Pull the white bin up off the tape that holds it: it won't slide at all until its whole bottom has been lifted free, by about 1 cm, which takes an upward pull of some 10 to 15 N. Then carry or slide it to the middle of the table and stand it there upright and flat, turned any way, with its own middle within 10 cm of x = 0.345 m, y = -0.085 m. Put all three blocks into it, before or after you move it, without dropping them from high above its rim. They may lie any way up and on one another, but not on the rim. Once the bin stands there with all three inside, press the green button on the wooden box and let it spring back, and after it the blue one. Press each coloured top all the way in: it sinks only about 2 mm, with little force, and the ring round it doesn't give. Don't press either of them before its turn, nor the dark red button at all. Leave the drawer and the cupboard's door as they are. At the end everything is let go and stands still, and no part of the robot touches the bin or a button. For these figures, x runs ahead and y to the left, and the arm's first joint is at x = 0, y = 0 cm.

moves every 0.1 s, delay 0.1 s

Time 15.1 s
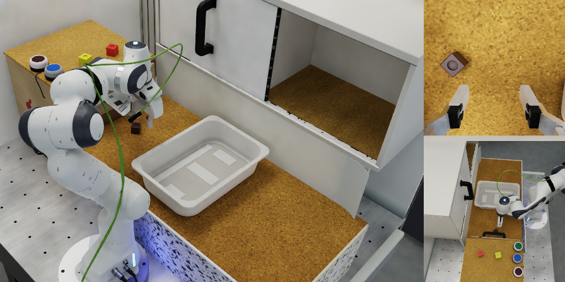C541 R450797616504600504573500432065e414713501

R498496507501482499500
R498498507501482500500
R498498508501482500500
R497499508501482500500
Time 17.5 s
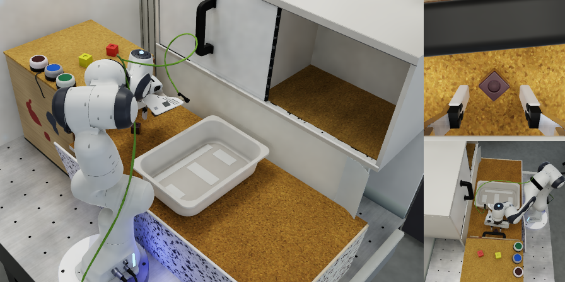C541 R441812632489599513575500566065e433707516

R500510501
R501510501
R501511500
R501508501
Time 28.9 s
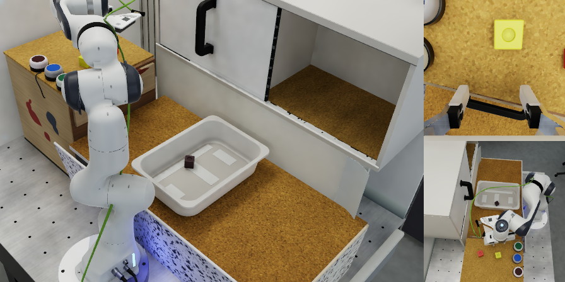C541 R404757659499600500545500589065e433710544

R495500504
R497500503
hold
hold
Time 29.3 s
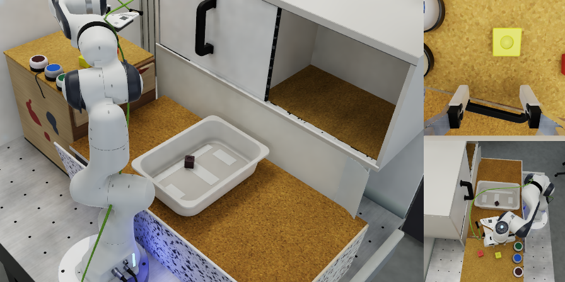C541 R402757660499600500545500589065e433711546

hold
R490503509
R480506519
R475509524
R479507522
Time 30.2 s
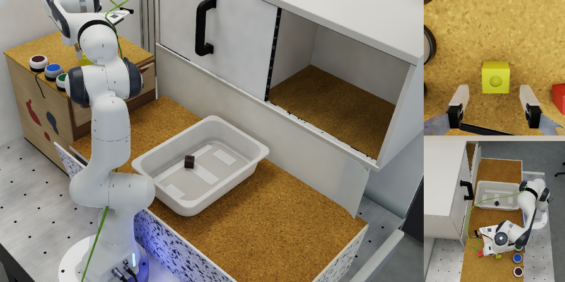C541 R392763670500600500545500589065e431716558

R497512503
R500509500
R500509499
R501508500
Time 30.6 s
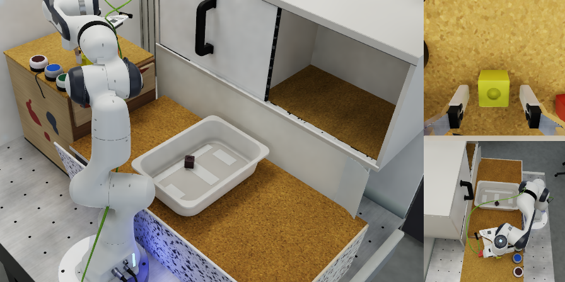C541 R391767671500600500545500589065e431717558

R501506500
R501507499
R500508499
R500506499
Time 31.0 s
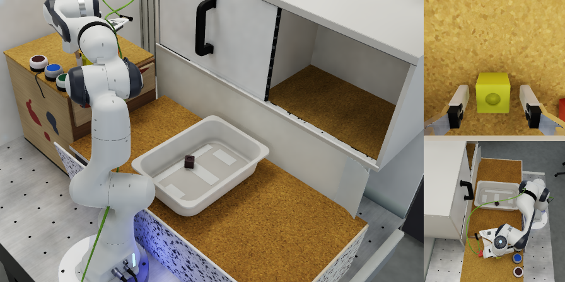C541 R392770671500600500545500589065e431716558

R500503500
hold
hold
hold
R500500499500500500460
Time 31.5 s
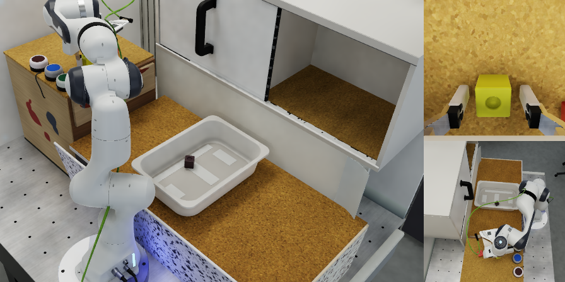C541 R392771671500600500545500589065e431716558

R500500499500499500460
R500500499500499500460
R501500500500500500463
R501500500500500500463
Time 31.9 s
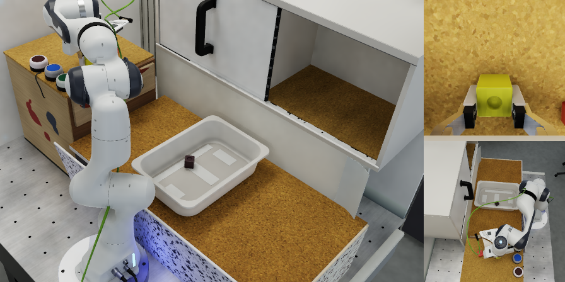C541 R392771670500600500545500589038e431716558

R500500500500500500463
hold
hold
hold
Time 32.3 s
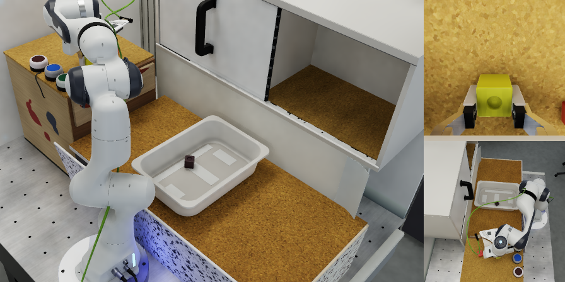C541 R392771670500600500545500589038e431716557

hold
R502484499
R503468497
R513468487
R521482478
R527501475
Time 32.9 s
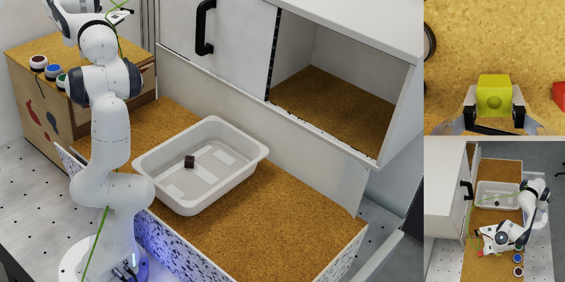C541 R396760666500600500545500589038e432714553

R526506476
R524507476
R525507476
R526506475
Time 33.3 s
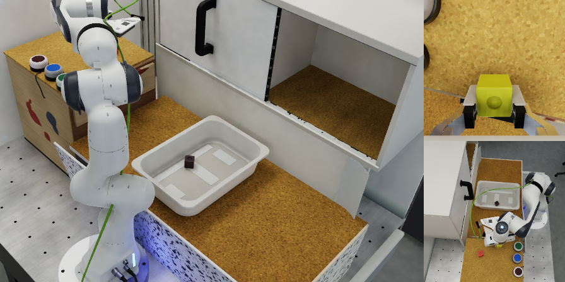C541 R407762656500600500545500589038e433709539

R525506475
R524507476
R524507476
R525507476
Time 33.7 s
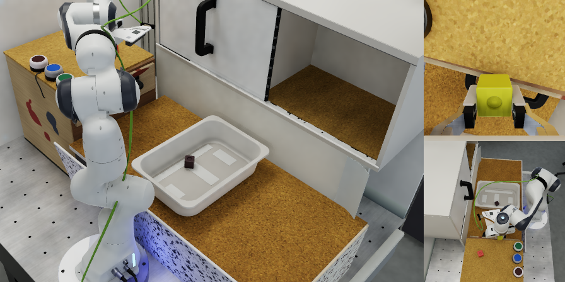C541 R418765644500600500545500589038e432707525

R525507476
R524507476
R524507477
R524507477
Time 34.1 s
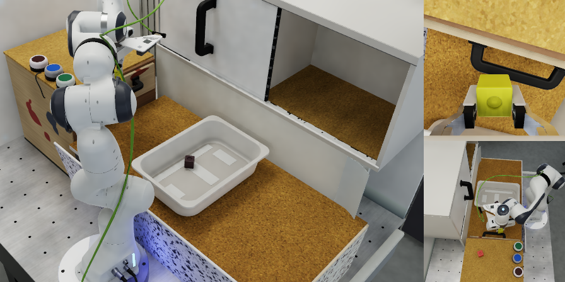C541 R427768635500600500545500589038e431707516

R525507476
R525508476
R525507476
R524507477
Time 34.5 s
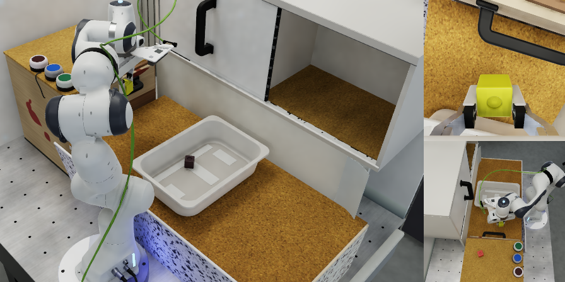C541 R437770625500600500545500589038e430708506

R525507477
R525508477
R525508476
R525508476
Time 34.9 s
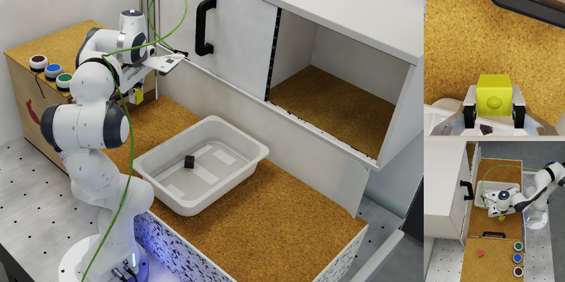C541 R449774614500600500545500589038e428711496

R525508476
R525509477
R525509477
R525509477
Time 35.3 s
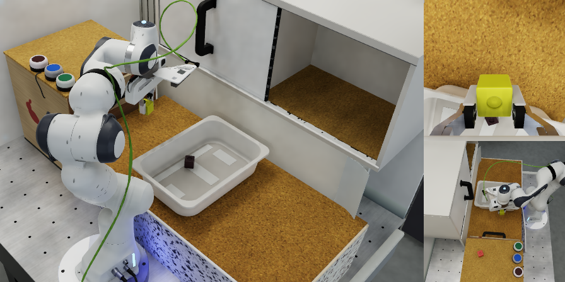C541 R457777605500600500545500589038e427713489

R525508477
R525509477
R525509477
R526509477
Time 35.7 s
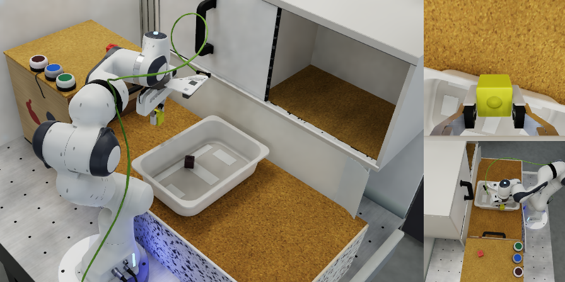C541 R467781595500600500545500589038e425717483

R525509477
R525509477
R525510476
R526510476
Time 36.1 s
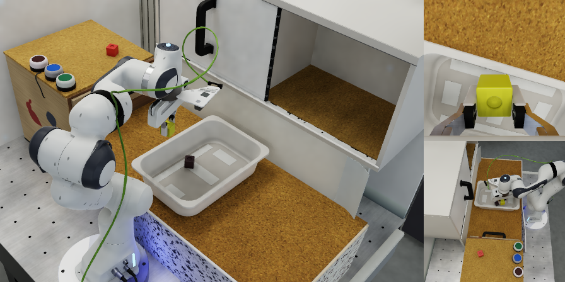C541 R477785585500600500545500589038e423719479

R526510477
R525510478
R525510477
R524513477
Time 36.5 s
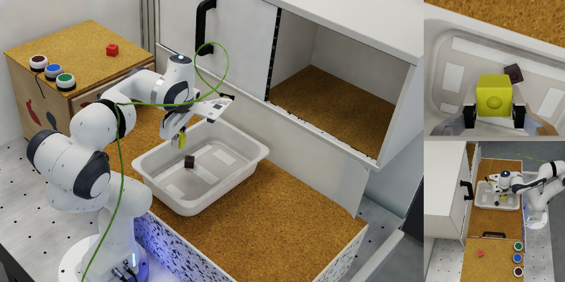C541 R487789576500600500545500589038e421721476

R523516479
R520523483
R518526485
R513530489
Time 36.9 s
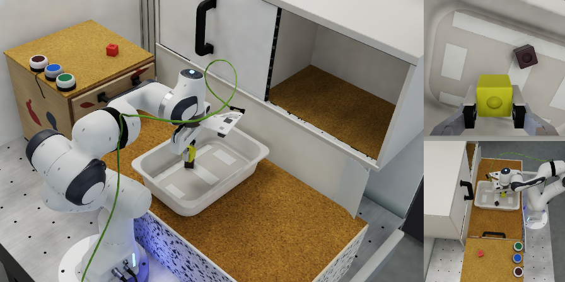C541 R495798568500600500545500589038e420722475

R509529493
R505519498
R503515499
R503514500
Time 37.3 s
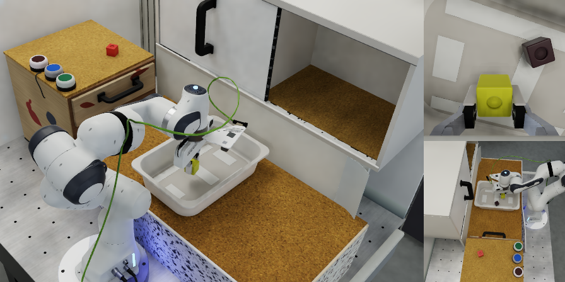C541 R497807566500600500545500589038e421721477

R502516499
R503514500
R502509500
R502509500
